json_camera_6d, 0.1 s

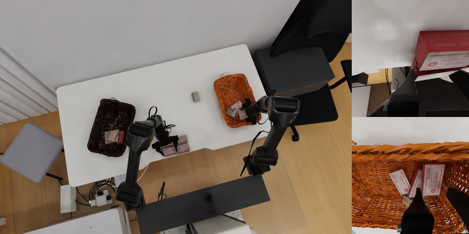R 377 -15 1419, -16 20 97, 24 96 -16, 49. L -35 184 1404, 29 76 59, 94 -35 -2, 69. Camera 1428, 0 -29 -96
{"right": {"position": [0.377, -0.015, 1.419], "rotation": [0.959, -0.201, 0.201, 0.235, 0.958, -0.162], "gripper": 0.049}, "left": {"position": [-0.035, 0.184, 1.404], "rotation": [-0.190, -0.557, 0.809, 0.938, -0.346, -0.018], "gripper": 0.069}}

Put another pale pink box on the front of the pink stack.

{"right": {"position": [0.375, -0.011, 1.423], "rotation": [0.960, -0.190, 0.207, 0.228, 0.958, -0.177], "gripper": 0.049}, "left": {"position": [-0.035, 0.184, 1.404], "rotation": [-0.191, -0.557, 0.808, 0.938, -0.347, -0.017], "gripper": 0.028}}
